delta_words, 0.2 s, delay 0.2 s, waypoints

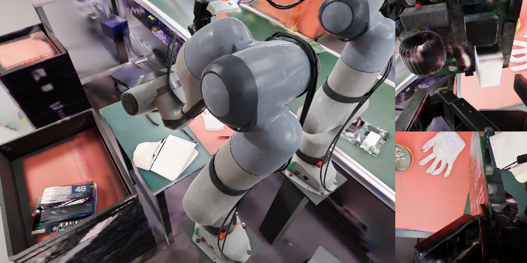R 7 568 933, -13 97 -19, -68 -23 -70, 3. L -60 681 813, 40 47 79, 34 72 -60, 76. Camera 940, 0 76 65, 100 0 0

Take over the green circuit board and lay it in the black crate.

R left 4 up 16 away 2 tipleft 2 close 3 L up 3 tipaway 0 close 1
